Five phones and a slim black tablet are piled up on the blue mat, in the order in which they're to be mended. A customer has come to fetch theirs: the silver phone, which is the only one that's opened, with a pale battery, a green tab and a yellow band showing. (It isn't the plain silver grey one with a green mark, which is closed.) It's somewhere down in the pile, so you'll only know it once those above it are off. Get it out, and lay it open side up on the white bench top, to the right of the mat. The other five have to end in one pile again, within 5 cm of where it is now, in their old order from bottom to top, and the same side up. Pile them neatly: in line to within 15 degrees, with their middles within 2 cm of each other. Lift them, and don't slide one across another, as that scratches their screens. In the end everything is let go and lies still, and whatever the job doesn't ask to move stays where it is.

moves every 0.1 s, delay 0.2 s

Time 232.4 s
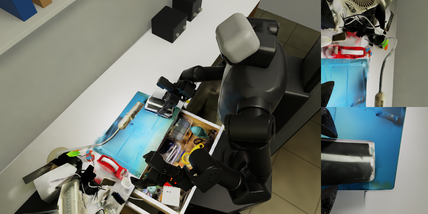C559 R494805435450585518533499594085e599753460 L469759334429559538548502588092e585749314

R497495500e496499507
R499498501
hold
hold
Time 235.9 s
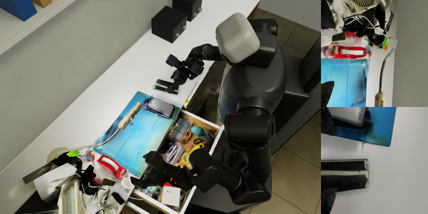C559 R505798463450584519533499594092e613746476 L469759334429559538548502588092e585749314

R501487431499499500500
R501490446
R500492460
R501497483
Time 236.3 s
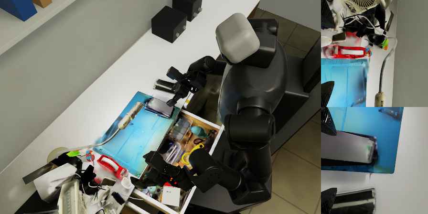C559 R505793438450584519534499594092e609752460 L469759334429559538548502588092e585749314

R500499493
R500501500
hold
hold
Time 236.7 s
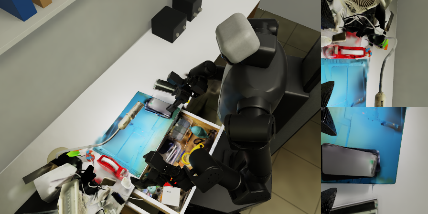C559 R505791431449584518533500594092e607753454 L469759334429559538548502588092e585749314

R493508502500503500500
R485515506500507500500
R479526508500510500500
R476534509500511500500
R485530505500506499500e487501505
R493521502e491500513
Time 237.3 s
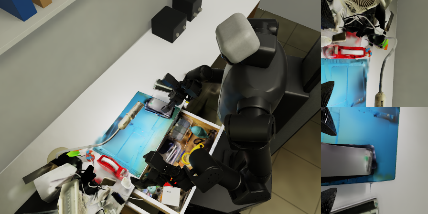C559 R498799434451584524544500590092e604754453 L469759334429559538548502588092e585749314

R497513502
R499508501
R500504501501500500463
R500502501501500500463e496499511
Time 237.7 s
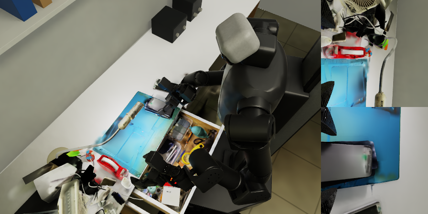C559 R495807435453584525547500588092e601754455 L469759334429559538548502588092e585749314

R500501500500500500468e496499511
R500500501500499500484
R500496500500500500485
R500492500500500500485
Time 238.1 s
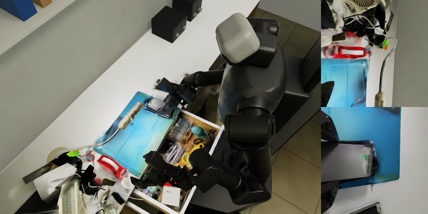C559 R495807435453584526547500588070e600753457 L469759334429559538548502588092e585749314

R500488499500500500485
R499486500
R498490500e496499506
R498495500e497499507
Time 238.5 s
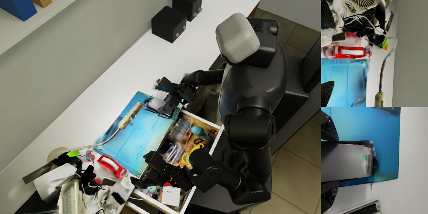C559 R496804435453584526547499588070e600753457 L469759334429559538548502588092e585749314

hold
hold
hold
hold
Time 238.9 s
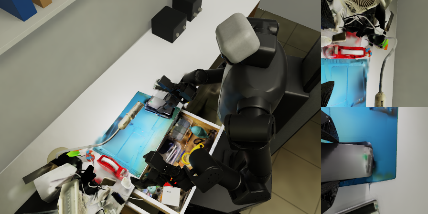C559 R495803435453584526547499588070e599753458 L469759334429559538548502588092e585749314

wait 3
R503500512499499500490
R505500524499498500490
R510500548501496500490
R514500561501493500490
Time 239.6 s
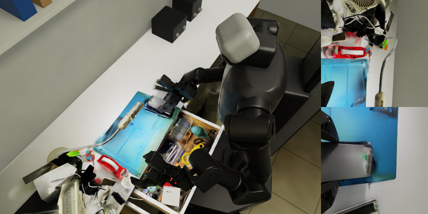C559 R496802437452584524545500589070e600752462 L469759334429559538548502588092e585749314

R516501573502493500490
R517501573501493500490e529473549
R515515562501495500490e526477533
R513529552
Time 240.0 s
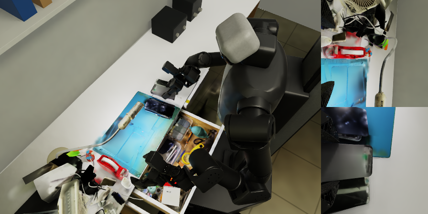C559 R501803460450584519536500593070e608746480 L469759334429559538548502588092e585749314

R511532528
R508526512
R503516500
R503512499
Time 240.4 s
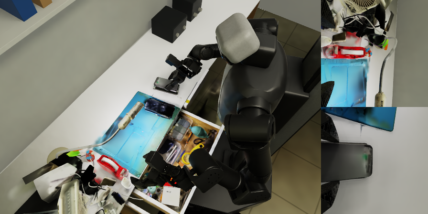C559 R504811477449584519533499594070e615740488 L469759334429559538548502588092e585749314

R501506499
R501503500
hold
hold
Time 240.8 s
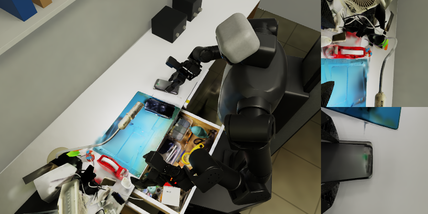C559 R505815476449584518533499594070e615740488 L469759334429559538548502588092e585749314

R501501500500499500523
R501501500500499500523
R501494501500500499520
R501488500500500499509
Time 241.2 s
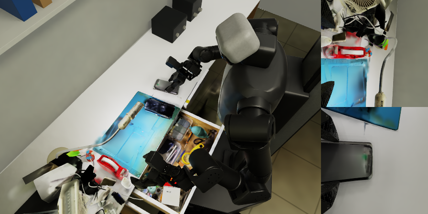C559 R505815476449584518533500595077e615740488 L469759334429559538548502588092e585749314

R499473490
R499463480
R497466459499501502500
R498474446499503502500
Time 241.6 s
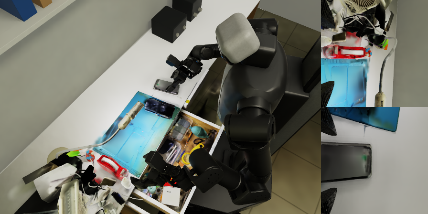C559 R506808474451585519533498594092e615741486 L469759334429559538548502588092e585749314

R501483432498503500500e491526449
R500486432499502500500e489524444
R499487434498502501500
R500488437499502501500
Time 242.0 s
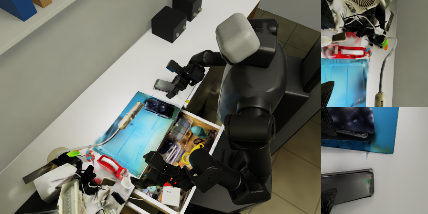C559 R506799454451584522538498593092e612748473 L469759334429559538548502588092e585749314

R500491451
R500494463
R500497484
R499499493
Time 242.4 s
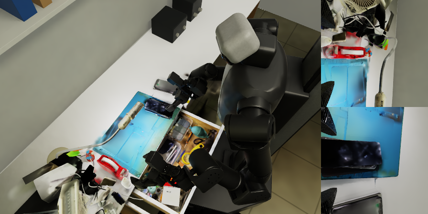C559 R506795433451584523540499591092e609753457 L469759334429559538548502588092e585749314

hold
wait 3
R491506502
R482513506500499500500
R473523510500498500500
